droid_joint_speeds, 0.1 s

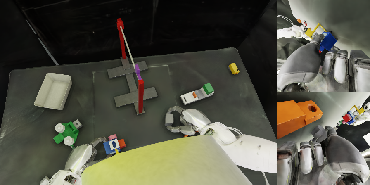R joints 40 -63 3 101 -86 -36 -7, 366 -144 22, 19 68 -71, -96 28 1, 56, tips -56 -63 201, -53 -129 201, -27 -77 97, -7 -79 92, 11 -86 81. L joints 37 -70 -4 111 -90 -44 -6, 288 144 32, 16 -69 -71, 97 22 0, 42, tips -51 68 197, -52 122 197, -27 78 98, -5 79 94, 13 86 84. Camera 171 32 800, 41 -7 -91, -17 -99 0

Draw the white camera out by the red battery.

[0.01, -0.18, 0.02, 0.14, 0.04, 0.03, 0.04, 0.39, 0.000, 0.000, 0.000, 0.000, 0.000, 0.000, 0.000, 0.000, 0.000, 0.000, 0.000, 0.000, 0.000, 0.000, 0.000, 0.00, 0.00, 0.00, 0.00, 0.00, 0.00, 0.00, 1.00, 0.000, 0.000, 0.000, 0.000, 0.000, 0.000, 0.000, 0.000, 0.000, 0.000, 0.000, 0.000, 0.000, 0.000, 0.000]
